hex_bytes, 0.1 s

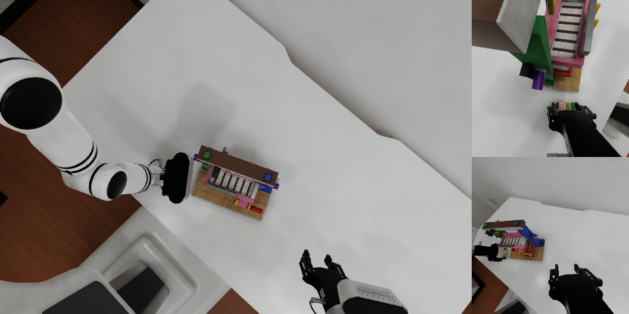R 173 678 -131, -4 87 50, 96 18 -23, 46. L -150 823 49, 21 98 7, -13 10 -99, 61. Camera 843, 0 99 13, 100 0 0

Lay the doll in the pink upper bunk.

8008008008008008003FE803802808800800800000
